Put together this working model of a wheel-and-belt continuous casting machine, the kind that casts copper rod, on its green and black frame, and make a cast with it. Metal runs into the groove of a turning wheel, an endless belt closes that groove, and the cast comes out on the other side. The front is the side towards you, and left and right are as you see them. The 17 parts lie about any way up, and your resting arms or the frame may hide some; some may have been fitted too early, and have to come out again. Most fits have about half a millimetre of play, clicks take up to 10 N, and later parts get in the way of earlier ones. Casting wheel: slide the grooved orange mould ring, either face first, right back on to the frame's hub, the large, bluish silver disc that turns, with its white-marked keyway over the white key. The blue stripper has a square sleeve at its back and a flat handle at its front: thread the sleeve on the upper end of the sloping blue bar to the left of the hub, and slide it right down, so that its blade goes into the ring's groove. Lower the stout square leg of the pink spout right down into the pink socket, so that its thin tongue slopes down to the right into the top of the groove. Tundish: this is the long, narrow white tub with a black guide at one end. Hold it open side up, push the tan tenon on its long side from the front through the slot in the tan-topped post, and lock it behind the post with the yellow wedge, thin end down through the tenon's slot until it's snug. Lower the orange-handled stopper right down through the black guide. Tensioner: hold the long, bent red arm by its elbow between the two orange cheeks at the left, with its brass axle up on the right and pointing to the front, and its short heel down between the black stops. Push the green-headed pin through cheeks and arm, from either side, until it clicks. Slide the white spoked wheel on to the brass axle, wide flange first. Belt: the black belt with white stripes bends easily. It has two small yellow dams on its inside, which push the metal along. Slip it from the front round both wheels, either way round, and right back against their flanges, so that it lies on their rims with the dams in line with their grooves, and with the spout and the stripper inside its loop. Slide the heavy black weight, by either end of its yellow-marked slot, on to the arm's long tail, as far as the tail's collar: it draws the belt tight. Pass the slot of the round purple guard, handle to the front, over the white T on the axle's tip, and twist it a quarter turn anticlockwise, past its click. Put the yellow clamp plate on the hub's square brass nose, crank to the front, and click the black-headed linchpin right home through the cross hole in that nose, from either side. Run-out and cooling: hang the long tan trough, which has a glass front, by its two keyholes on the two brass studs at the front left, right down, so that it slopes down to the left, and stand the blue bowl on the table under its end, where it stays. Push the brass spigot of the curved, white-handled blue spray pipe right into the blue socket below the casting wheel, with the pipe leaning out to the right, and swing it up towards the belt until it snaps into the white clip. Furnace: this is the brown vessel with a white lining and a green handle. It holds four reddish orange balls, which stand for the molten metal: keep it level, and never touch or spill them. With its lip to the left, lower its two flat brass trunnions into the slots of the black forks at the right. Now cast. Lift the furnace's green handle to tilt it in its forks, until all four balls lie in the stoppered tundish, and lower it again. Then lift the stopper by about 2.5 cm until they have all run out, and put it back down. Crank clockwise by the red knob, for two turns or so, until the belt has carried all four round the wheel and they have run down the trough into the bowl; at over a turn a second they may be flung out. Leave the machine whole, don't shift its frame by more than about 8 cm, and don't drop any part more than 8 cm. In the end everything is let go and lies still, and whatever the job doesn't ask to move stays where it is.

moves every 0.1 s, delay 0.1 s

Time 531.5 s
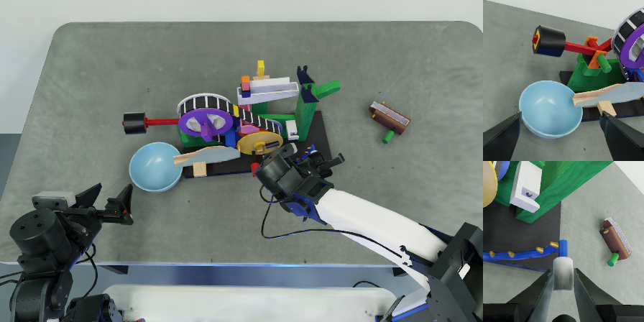C565 R538686341536557573577437511017 L434664316526544586595470487069

R498494506503501501490
R500494504503501501490
R500494504503501501490
R500494503503501501490
R501494503503501501490
